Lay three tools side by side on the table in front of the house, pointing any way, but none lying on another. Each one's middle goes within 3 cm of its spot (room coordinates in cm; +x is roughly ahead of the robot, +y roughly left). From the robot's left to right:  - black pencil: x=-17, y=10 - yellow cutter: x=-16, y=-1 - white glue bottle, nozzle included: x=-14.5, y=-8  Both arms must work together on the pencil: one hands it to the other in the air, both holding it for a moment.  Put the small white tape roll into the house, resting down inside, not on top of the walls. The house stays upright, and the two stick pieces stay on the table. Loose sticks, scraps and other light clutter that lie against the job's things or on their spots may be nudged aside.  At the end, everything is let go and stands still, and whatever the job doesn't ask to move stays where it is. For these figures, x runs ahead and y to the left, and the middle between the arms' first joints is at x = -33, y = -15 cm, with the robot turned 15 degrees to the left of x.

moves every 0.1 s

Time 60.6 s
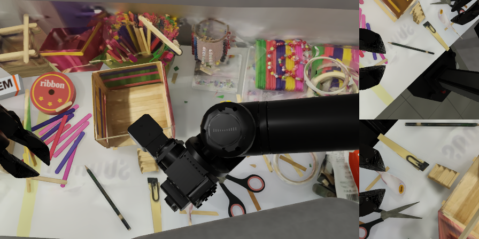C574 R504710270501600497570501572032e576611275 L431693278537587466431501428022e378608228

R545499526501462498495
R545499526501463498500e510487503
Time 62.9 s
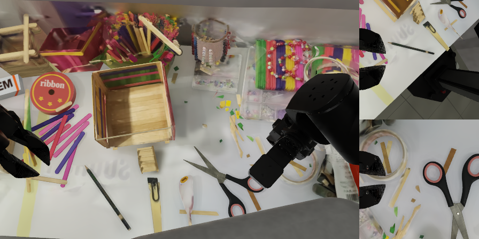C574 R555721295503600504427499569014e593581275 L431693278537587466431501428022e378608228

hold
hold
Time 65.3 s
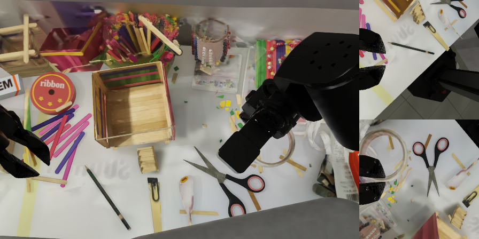C574 R531685300493599510427488567006e594562272 L431693278537587466431501428022e378608228

R452460513504498505495
R451462513504497505495
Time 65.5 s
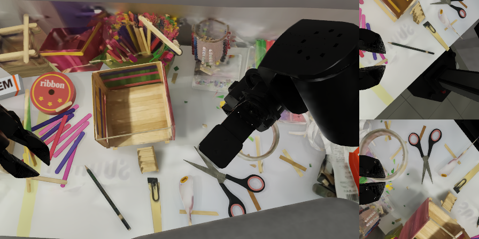C574 R524680302490599511426485566006e592560272 L431693278537587466431501428022e378608228

R448467516505498506495
R447471517504498506495e481503509
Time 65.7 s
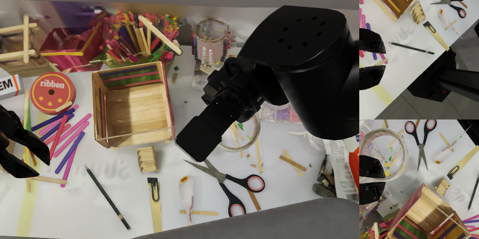C574 R514673305486598514426481564006e588558273 L431693278537587466431501428022e378608228

R444478516504498505495e476511512
R442485516503499505495
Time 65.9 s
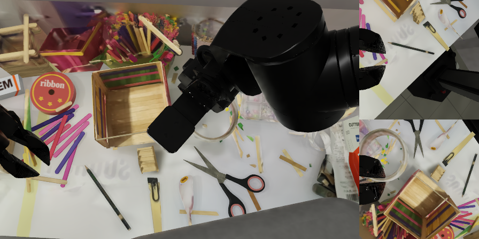C574 R500668309482597517426475563006e581560276 L431693278537587466431501428022e378608228

R439492515503498505495
R441496516503498505495
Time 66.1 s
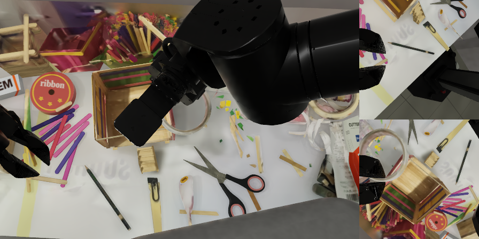C574 R488666312479596519426472561006e574563279 L431693278537587466431501428022e378608228

R442500515502499504495e465527511
R443500516502499504495e465531509
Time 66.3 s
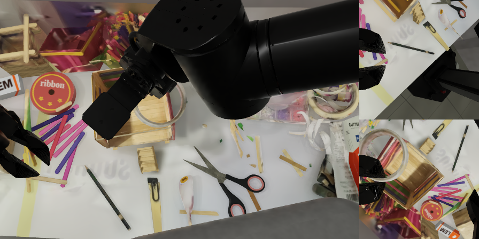C574 R480666315477595520426469560006e568566280 L431693278537587466431501428022e378608228

R454501510501499504495
R468501507501499503495
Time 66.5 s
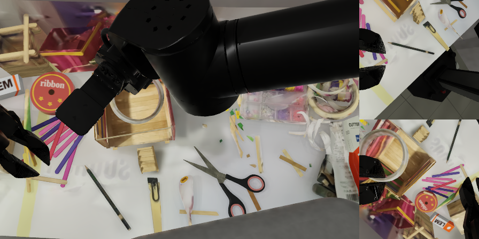C574 R468666317474594521426466559006e561572281 L431693278537587466431501428022e378608228

R485500505
R494500501e498508501
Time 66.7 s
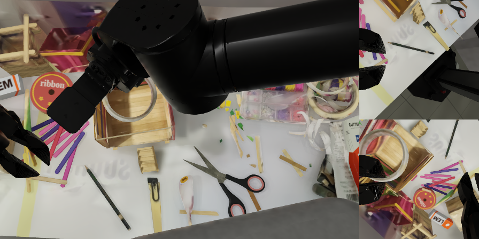C574 R466666318473594521426466558006e559573282 L431693278537587466431501428022e378608228

Re501506501
hold
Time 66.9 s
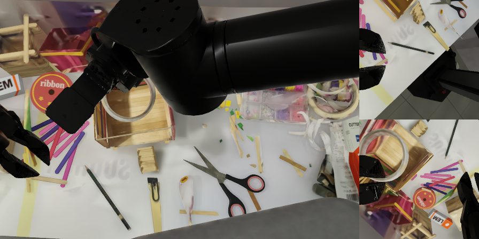C574 R465667317473594521426466558006e559574282 L431693278537587466431501428022e378608228

hold
hold
R498511501
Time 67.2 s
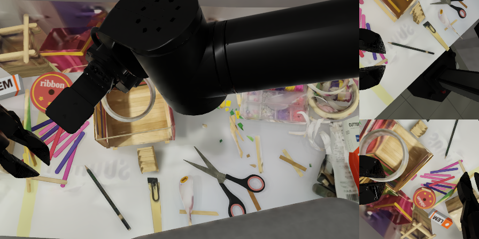C574 R465667318473594521427465558006e559575282 L431693278537587466431501428022e378608228

R496523501
R498537497
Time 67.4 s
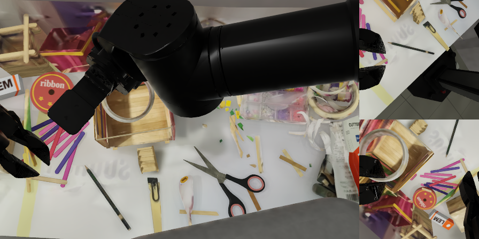C574 R465672318472594522427465559006e558578282 L431693278537587466431501428022e378608228

R499542495e498538500
R501545496e500543499
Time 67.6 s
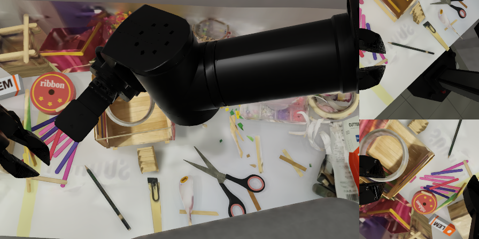C574 R464678318473594523426465558006e557583282 L431693278537587466431501428022e378608228

R500546495
R500543498
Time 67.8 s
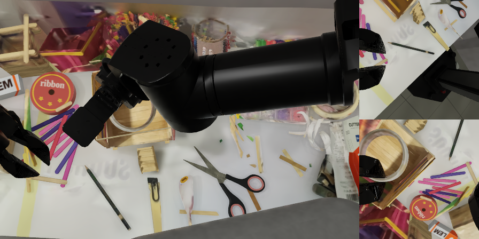C574 R465689318473594522427465558006e557593281 L431693278537587466431501428022e378608228

R500541497
R500532496
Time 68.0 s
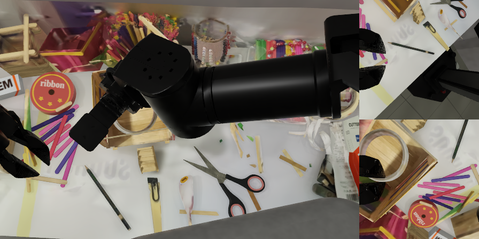C574 R465695318473594522426465558006e557598280 L431693278537587466431501428022e378608228

R499522497
R498515499
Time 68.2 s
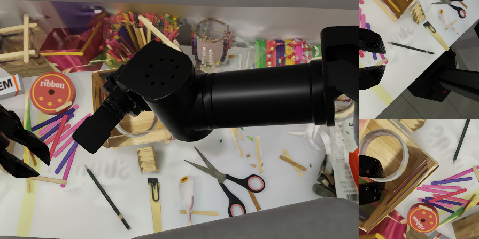C574 R465700318473594522427465558006e557604279 L431693278537587466431501428022e378608228

R499514498
R500512497499499500514
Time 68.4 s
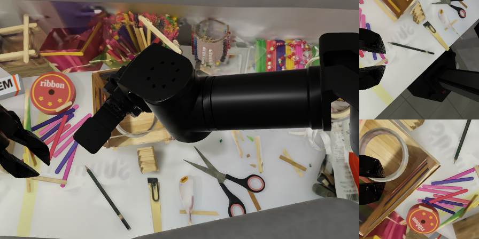C574 R465702318473594522427465558006e557606278 L431693278537587466431501428022e378608228

R501512496
R501508497500500500510
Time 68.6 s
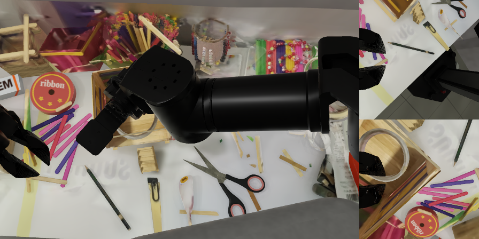C574 R465704318473594521426465558015e557607277 L431693278537587466431501428022e378608228

R500503499e501507497
hold
